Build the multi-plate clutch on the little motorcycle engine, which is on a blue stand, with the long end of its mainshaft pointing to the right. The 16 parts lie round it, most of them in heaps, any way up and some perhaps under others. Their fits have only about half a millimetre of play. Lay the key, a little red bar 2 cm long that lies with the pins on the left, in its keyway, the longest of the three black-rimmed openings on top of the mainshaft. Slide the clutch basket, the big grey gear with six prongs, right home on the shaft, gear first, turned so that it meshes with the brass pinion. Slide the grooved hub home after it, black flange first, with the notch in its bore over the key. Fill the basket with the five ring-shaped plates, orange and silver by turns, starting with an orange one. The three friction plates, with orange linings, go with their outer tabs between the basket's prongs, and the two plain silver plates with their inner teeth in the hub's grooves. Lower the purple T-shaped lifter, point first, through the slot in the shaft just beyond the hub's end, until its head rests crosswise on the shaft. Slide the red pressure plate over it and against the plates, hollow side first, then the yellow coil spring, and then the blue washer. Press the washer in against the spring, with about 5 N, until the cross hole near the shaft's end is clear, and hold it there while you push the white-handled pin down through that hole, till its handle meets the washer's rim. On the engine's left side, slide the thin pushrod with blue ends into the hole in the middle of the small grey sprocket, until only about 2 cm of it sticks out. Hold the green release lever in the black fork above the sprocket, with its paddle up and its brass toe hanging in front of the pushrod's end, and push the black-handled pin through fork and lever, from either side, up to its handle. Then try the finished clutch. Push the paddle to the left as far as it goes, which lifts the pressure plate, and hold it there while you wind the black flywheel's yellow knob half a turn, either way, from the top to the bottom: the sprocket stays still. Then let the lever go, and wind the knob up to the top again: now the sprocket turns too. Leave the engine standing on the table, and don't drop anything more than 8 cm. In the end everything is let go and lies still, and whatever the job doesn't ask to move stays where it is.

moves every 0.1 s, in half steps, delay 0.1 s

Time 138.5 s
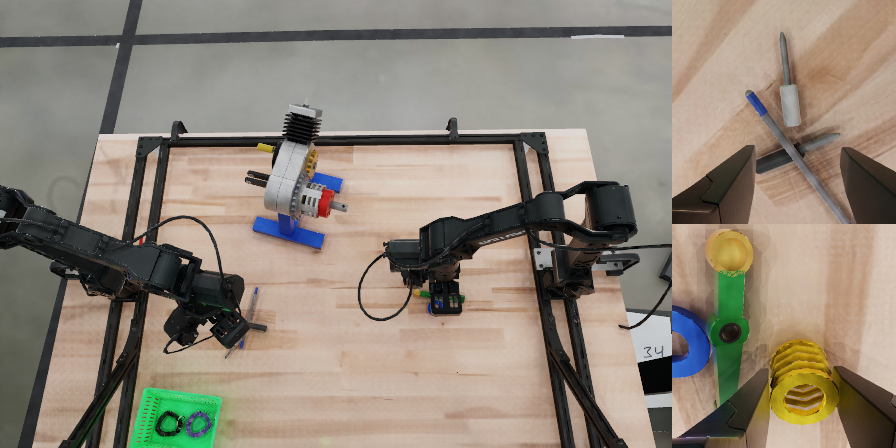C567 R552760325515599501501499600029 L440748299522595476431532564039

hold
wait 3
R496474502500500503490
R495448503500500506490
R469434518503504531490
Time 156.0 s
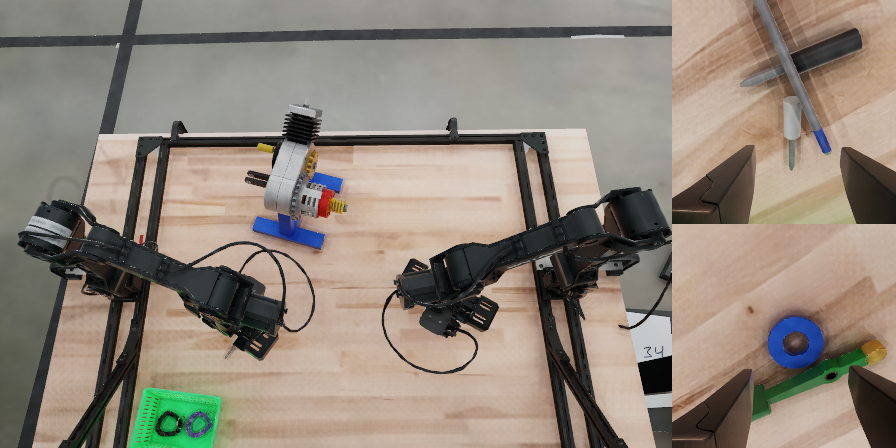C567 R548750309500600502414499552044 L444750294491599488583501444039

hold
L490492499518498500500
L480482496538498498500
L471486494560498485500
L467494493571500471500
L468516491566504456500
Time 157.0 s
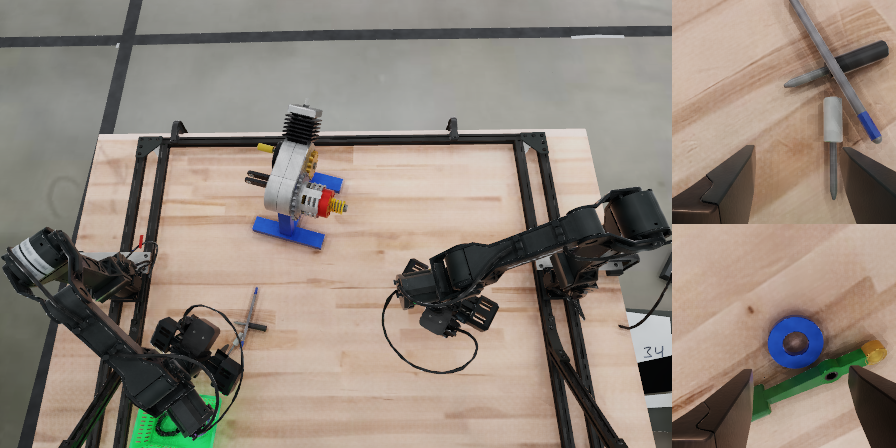C567 R548750309500600502414499552044 L434753291527583549584504446039

L499504502
hold
hold
hold
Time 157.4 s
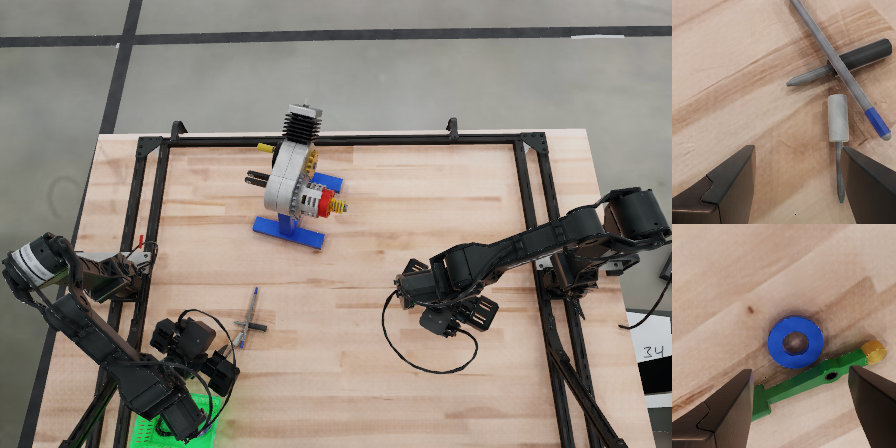C567 R548750309500600502414499552044 L434755291531581550584502445039

hold
L509484508492490506500
L519468521484480515500
L535456533466468521500
L544456540454460524500
L547474540449462517500
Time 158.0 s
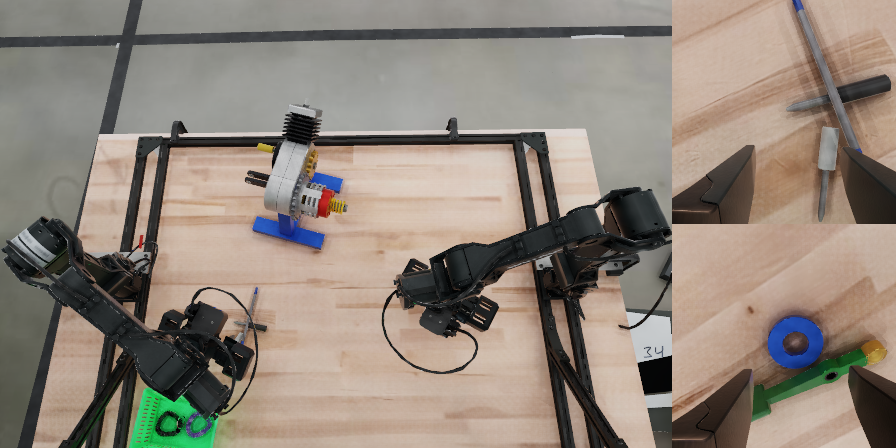C567 R548750309500600502414499552044 L439748296514591540591504459039

L547494537451466511500
L535508527465476504500
L526512519475484502500
L512508508487494500500
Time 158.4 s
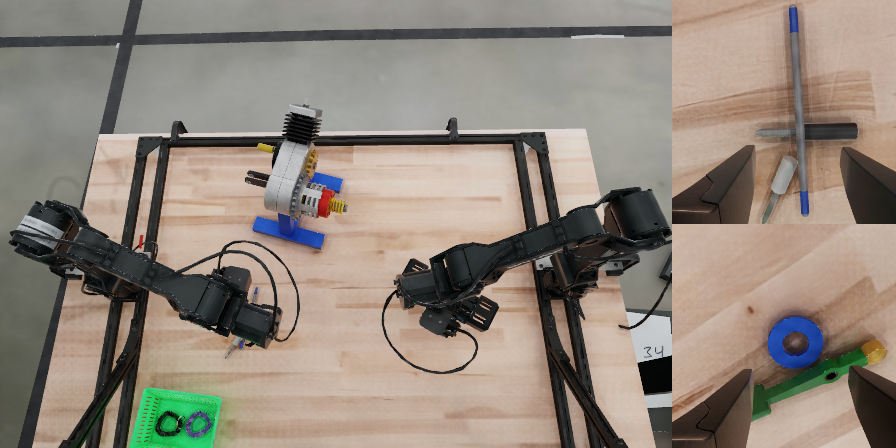C567 R548750309500600502414499552044 L447747302501599513598502479039

L505502504
hold
hold
hold
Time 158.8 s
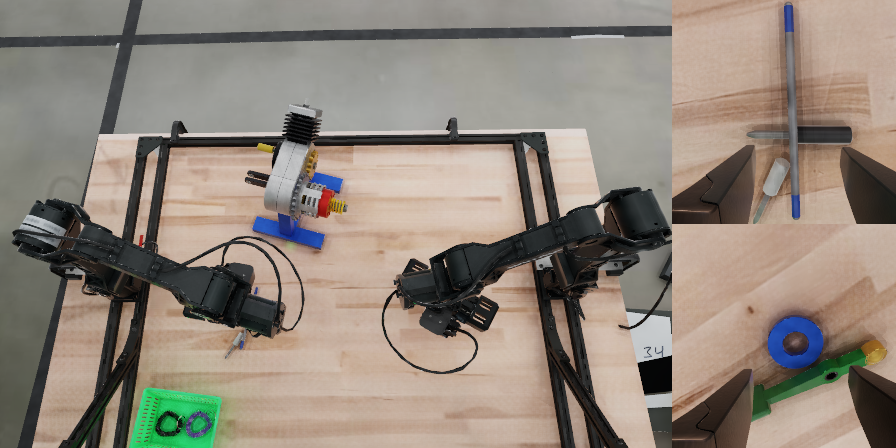C567 R548750309500600502414499552044 L448748303500600509598501480039

hold
L502516501501498498487
L499534502504496498487
L499542504506496500480
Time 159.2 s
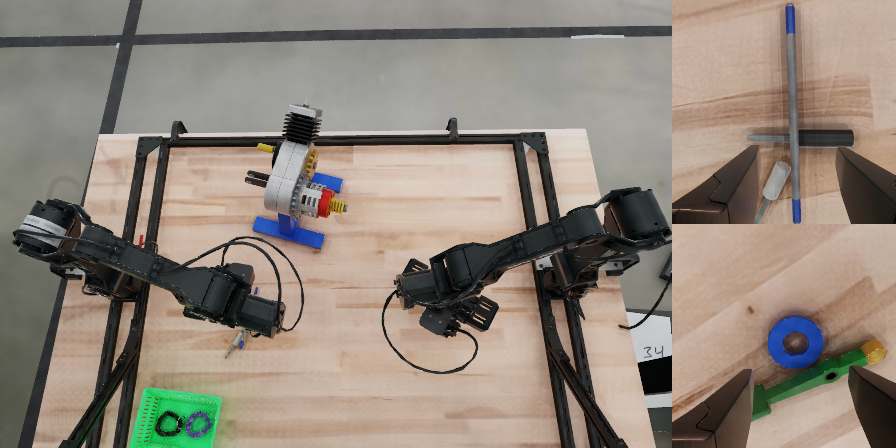C567 R548750309500600502414499552044 L448750303501600510598501481031

L500540506503496500487
L502536504501496498493
L500534503
L500524503
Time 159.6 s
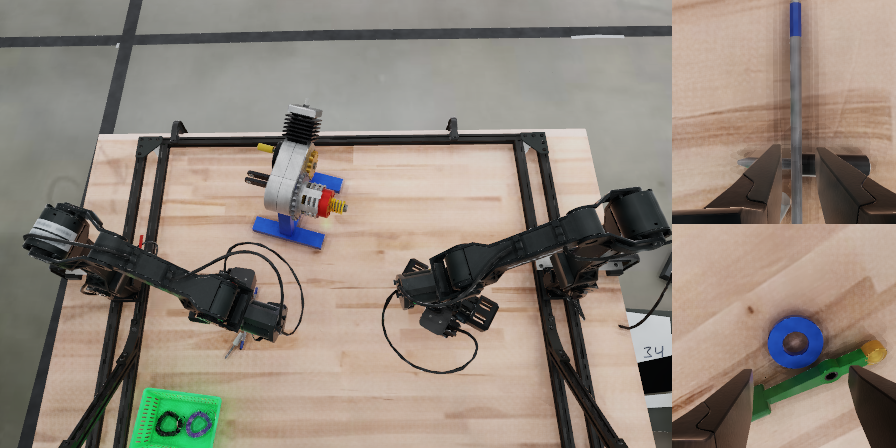C567 R548750309500600502414499552044 L448757304501599512599501483015

L497514503
L499506502
hold
L500500500502500501486
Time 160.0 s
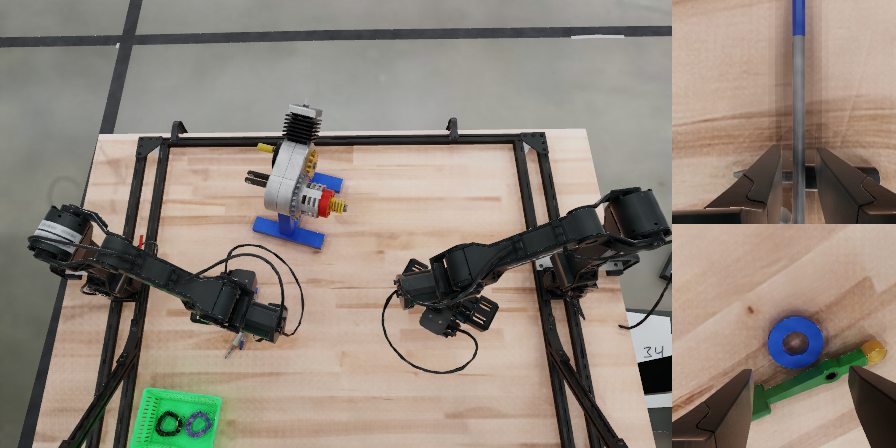C567 R548750309500600502414499552044 L448760304501599512599500484015

L500502500502500501486
L500502500500500500495
hold
hold
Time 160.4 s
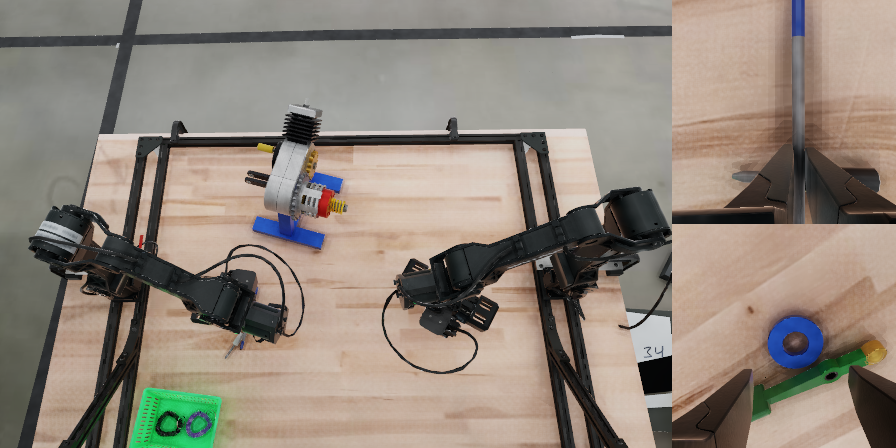C567 R548750309500600502414499552044 L448760304501599512599501484005

hold
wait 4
L505478515503496500497
L512456529506494500497
L531472566514486499497
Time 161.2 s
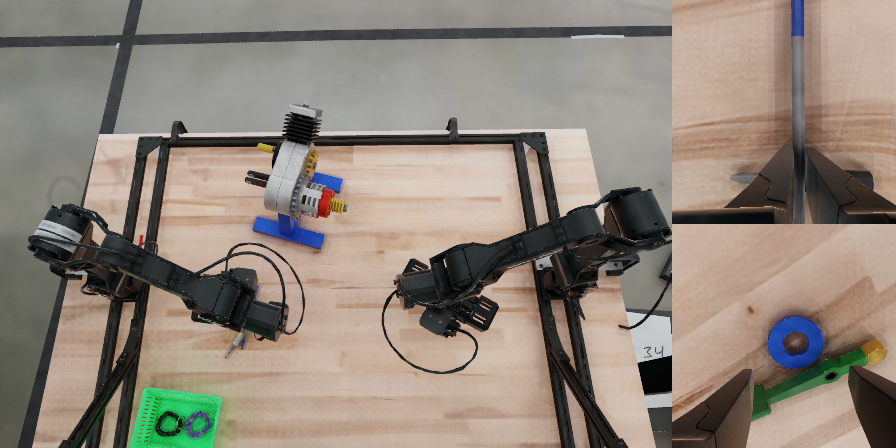C567 R548750309500600502414499552044 L449758306501599513599501485005

L545498596523478498497
L541524582518482497497
L525534550513490498497
L512532520504496498497
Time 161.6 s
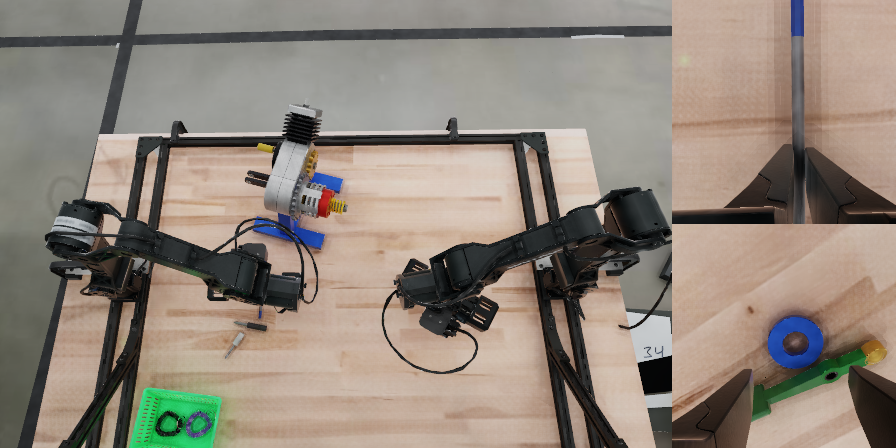C567 R548750309500600502414499552044 L455759321499597525600501497005

L505522507
L503510500
hold
hold
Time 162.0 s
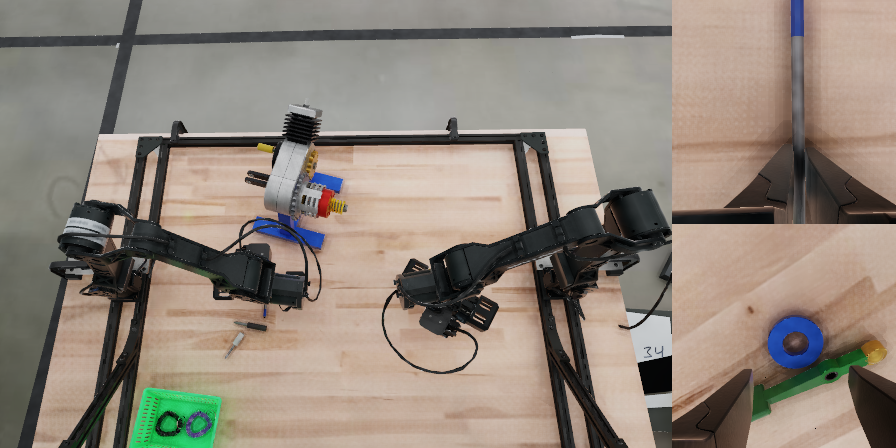C567 R548750309500600502414499552044 L456763322500597526600501498005

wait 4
L500500500500500500514
L500500500500498500510
L500500500500498500507
hold
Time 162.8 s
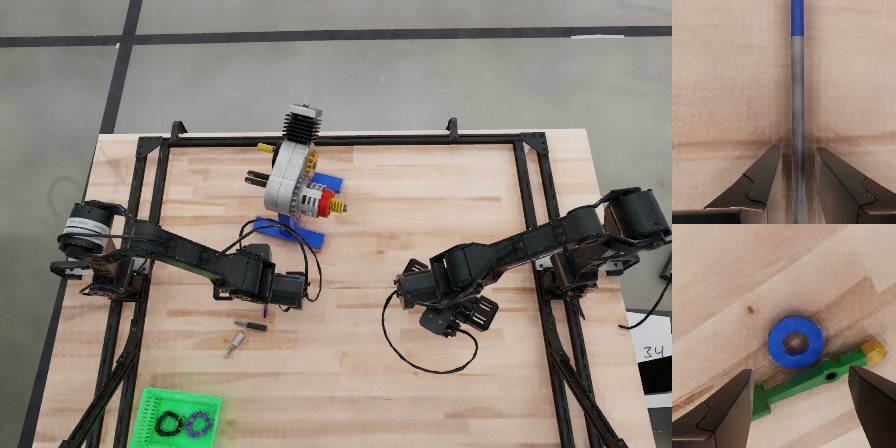C567 R548750309500600502414499552044 L456763322500597526600501498015

hold
hold
L498478496497504503500
L494456492493508505500
L485444469477522515508
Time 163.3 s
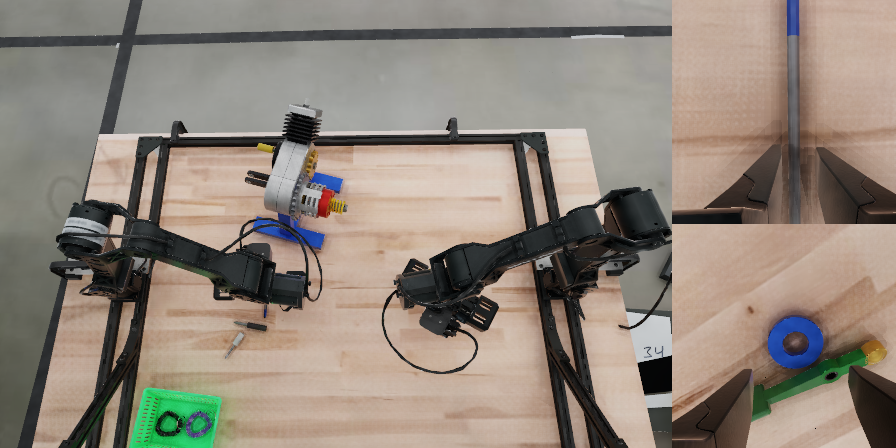C567 R548750309500600502414499552044 L456760322499597525600502497015

L476444448462536523508
L470456430448546524514
L466468426442548522509
L471490429443544515512
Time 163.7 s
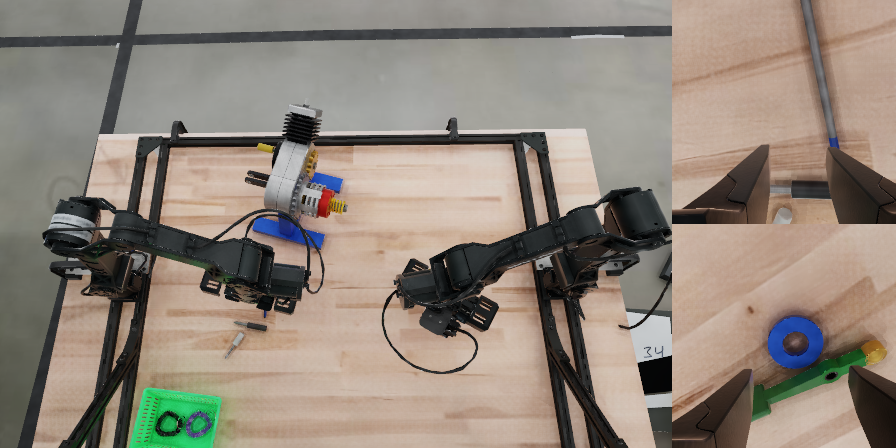C567 R548750309500600502414499552044 L451750311487599499595512470027

L475502434444540510508
L478512452458528506508
L486512470472518502500
L490508484487508502500
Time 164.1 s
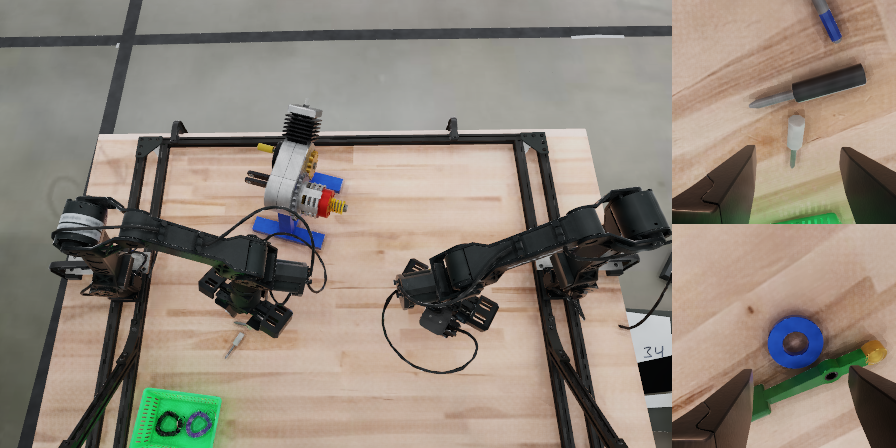C567 R548750309500600502414499552044 L447750299478592469584502446039

L497502495
hold
hold
hold
R500526503499502502500 L495518493500500500487
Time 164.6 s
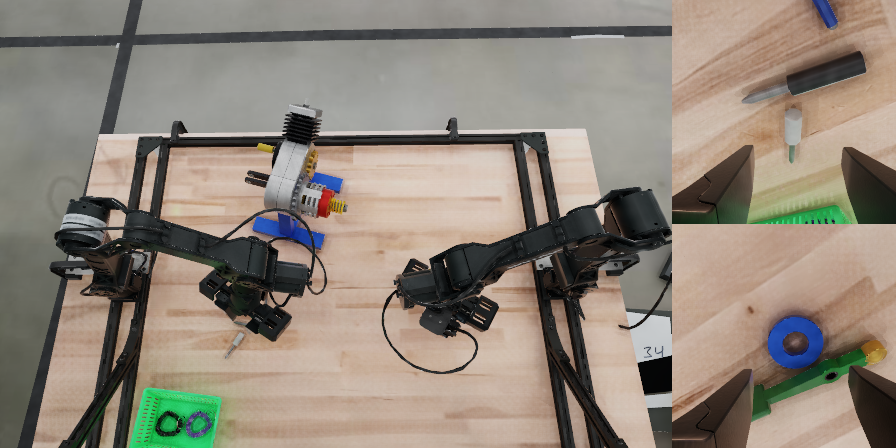C567 R548750309500600502414499552044 L446751298477591467583500444040

R500552503497504500500 L490534484500500500487
R500556503 L489540482500500500484
R499546502 L490538484498500499491
R500532500 L490532487500500500495
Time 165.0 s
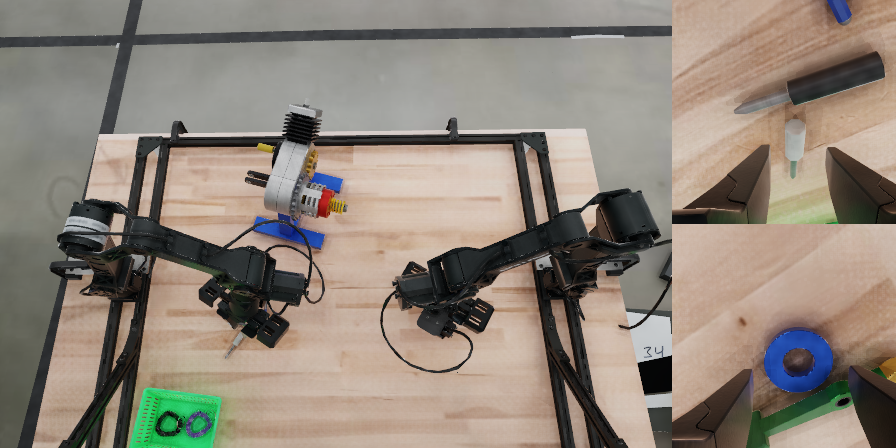C567 R548759310500600501415500553044 L444757296477591467583500444023

R500520500 L493528489
R498508499 L498518493
L497512497
L498504499
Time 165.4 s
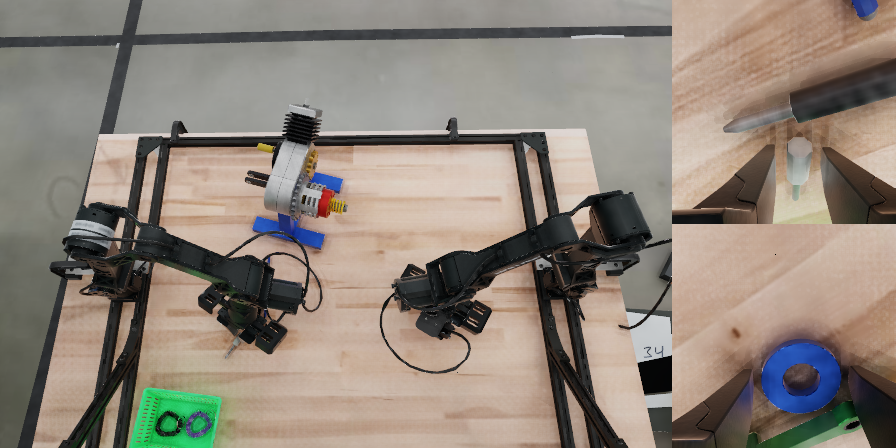C567 R548762310500600501415500553044 L443762294477592467583500444020

hold
R500500500500502500481 L500500500500500500481
R500500500500502500481 L500500500500500500481
R501502498500500500488 L500500500500500500491
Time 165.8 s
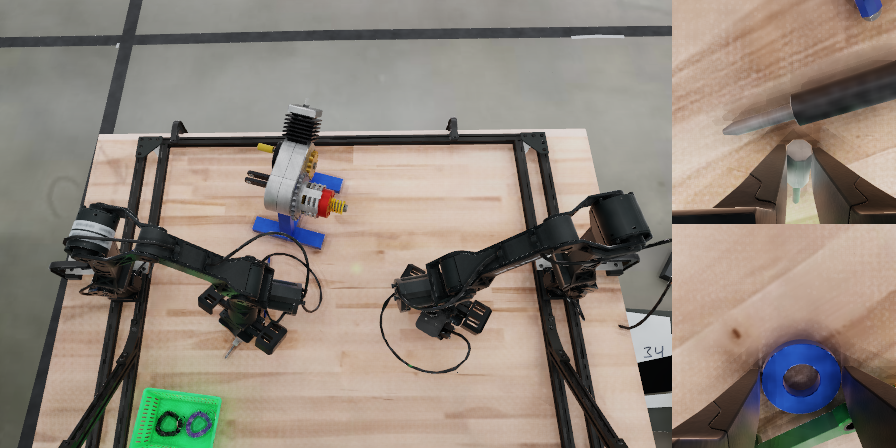C567 R548762310500600500415500553037 L443762294477592467583500444010

R500500500500500500491 L500500500500500500491
R502500501500500500491 L500502500500500500491
R500500500502500501491
hold
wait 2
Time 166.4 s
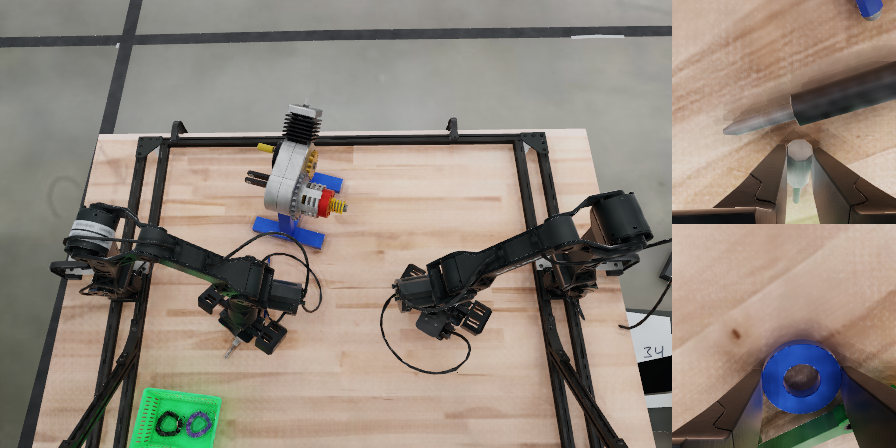C567 R548762310499600501415499553035 L443762294477591467583500444010

hold
R499476502 L502472501
R497452503499504502490 L503446503503500497491
R477438517496520520490 L525420514511504483491
R464440530493536536490 L542410525519508474491
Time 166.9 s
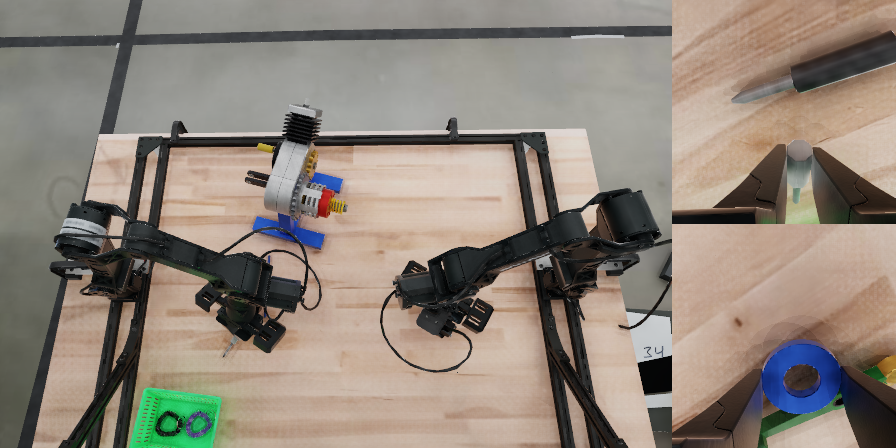C567 R548757311497600500417498556035 L444755294478592468583500444010

R448448545487550552490 L564400542532512462491
R441454555485556561490 L577398555542512457491
R437456559480560564490 L585400567547508454491
R436452556477558564490 L587402574549506452491
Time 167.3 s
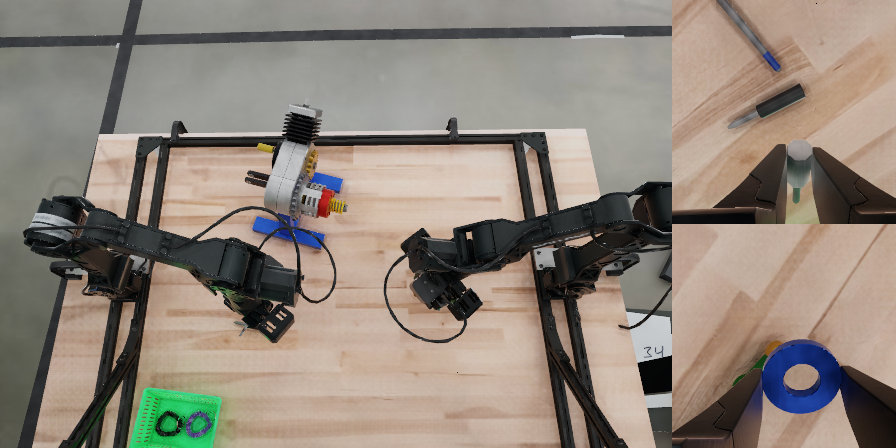C567 R538747320462593499446478581035 L457737303501600491577494436010

R438452558474554567490 L585410580550502456491
R438452560473552569490 L585412585552498457491
R440450559470548569490 L584418592552494460491
R440448562469546571490 L582424598552490463491
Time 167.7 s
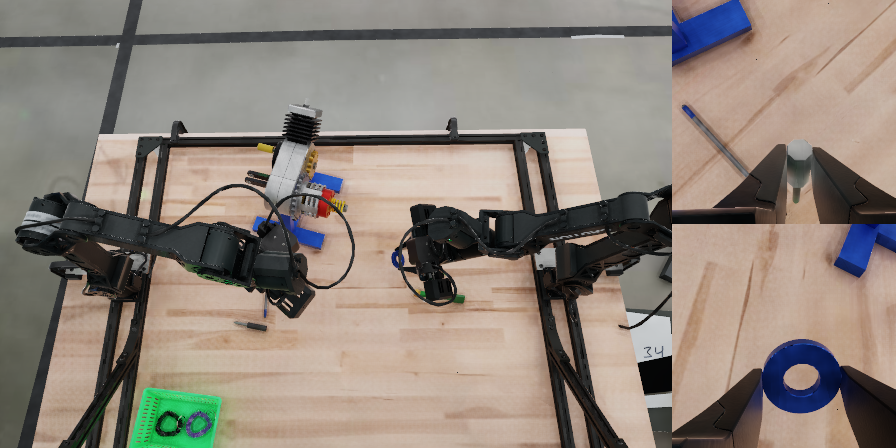C567 R525738332426566507492480598035 L474720319531592525574494432010

R441450560468540572490 L581430603550486466491
R441448560467536577490 L580436607550482469491
R444448560469530573490 L574446607547478472491
R448452558472526570490 L568450608545476472491
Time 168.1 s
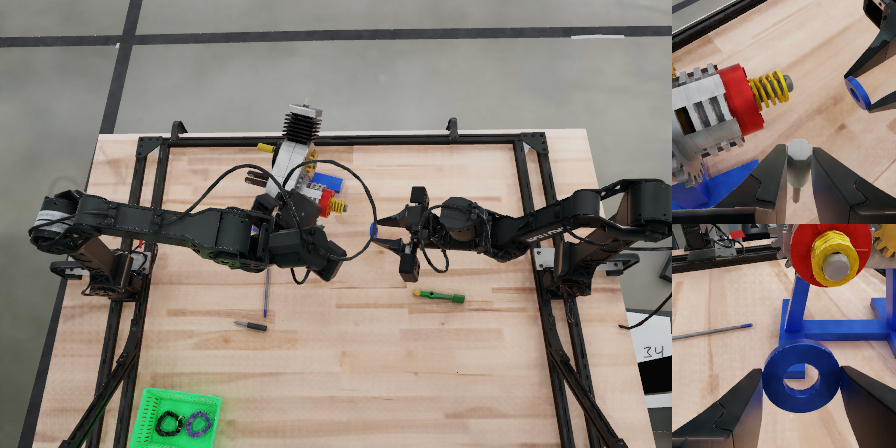C567 R513729344406526521523507597035 L491707339545568557579500438010

R452468541481516547490 L549478575530482481491
R457484526492506525490 L530504549518488489491
R472496511498502506490 L513510519508496494491
R490498502 L505506507
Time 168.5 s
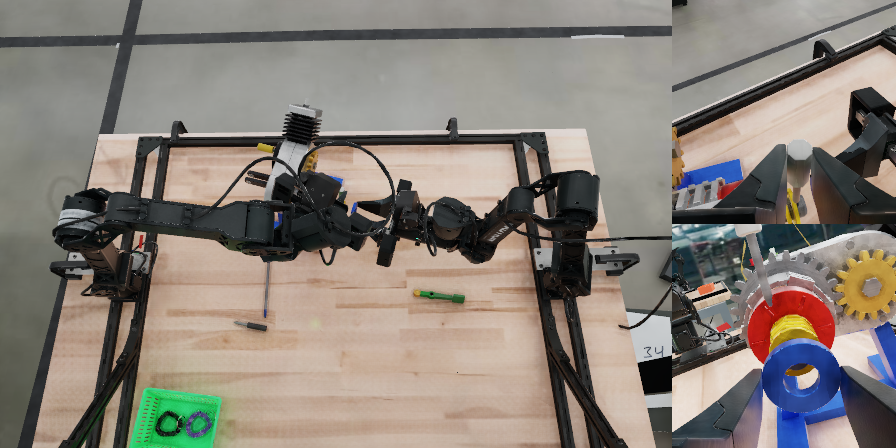C567 R504725352404502529529525593035 L500705353546551573585501447010

hold
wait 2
L500494500
hold
hold
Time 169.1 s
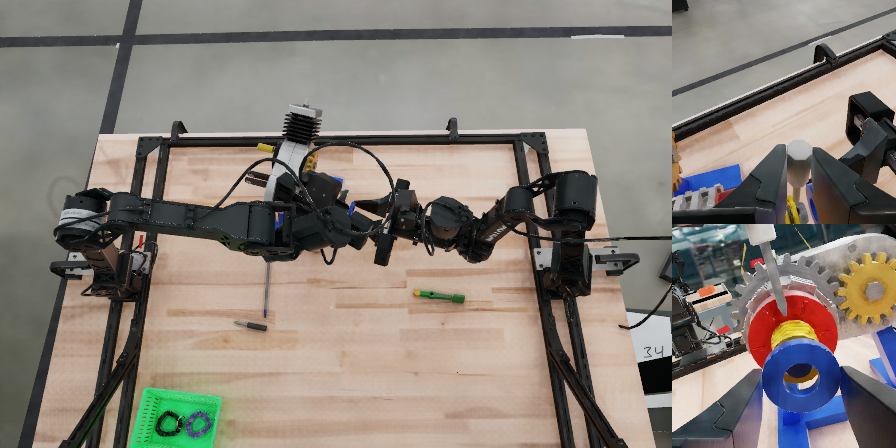C567 R503724352404502529529525592035 L500705353546550574584501447010

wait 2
R497502500500498500490
R495500503500496503490
R492500504
R490500502
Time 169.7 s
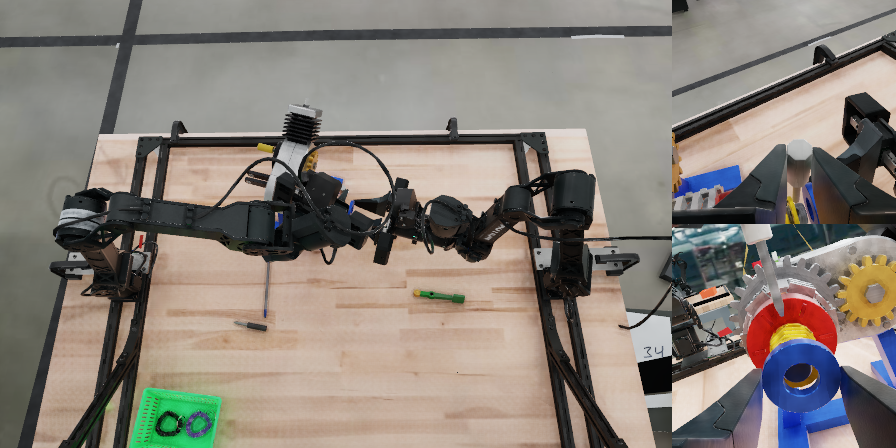C567 R502724352404501528528525593035 L500705353546549574584501447010

R492500501
R492502501
R495500503
R494500500
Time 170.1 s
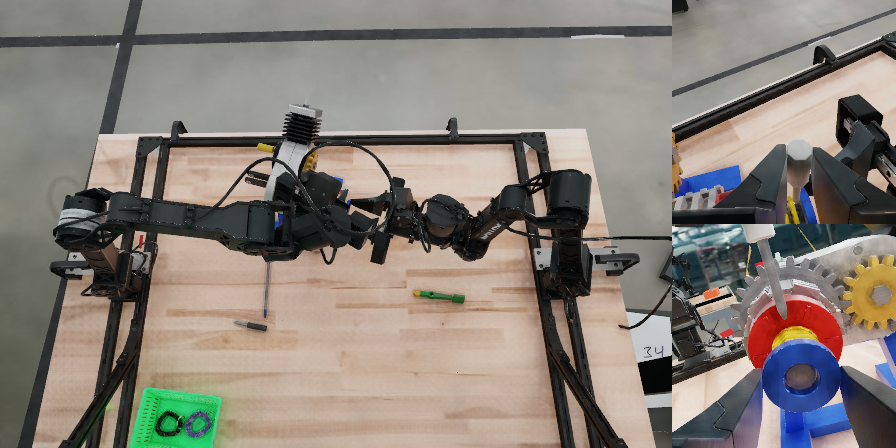C567 R501724352404501528527525593035 L500705353546549574584501447010

R493500499
R490502502
R496502502
hold
